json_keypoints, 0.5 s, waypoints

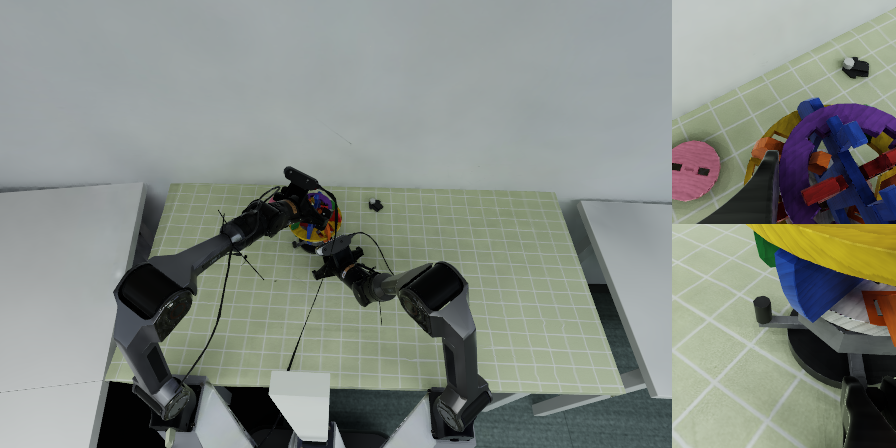R 383 -11 34, 71 46 -53, 55 -84 0, 13. L 440 25 172, 65 -39 -66, -52 -86 -1, 90. Camera -128 -32 944, 55 0 -83, 3 -100 2
{"right": {"points": [298.1, -66.5, 97.4, 374.3, 2.8, 33.8, 392.2, -24.6, 33.8]}, "left": {"points": [362.8, 71.2, 251.5, 411.8, -22.1, 172.1, 468.6, 71.8, 172.7]}}

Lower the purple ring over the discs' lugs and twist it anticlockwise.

{"right": {"points": [298.1, -66.3, 97.4, 373.9, 3.4, 33.7, 391.8, -23.5, 33.8]}, "left": {"points": [360.8, 72.1, 248.3, 407.0, -25.7, 168.8, 469.4, 77.2, 169.6]}}
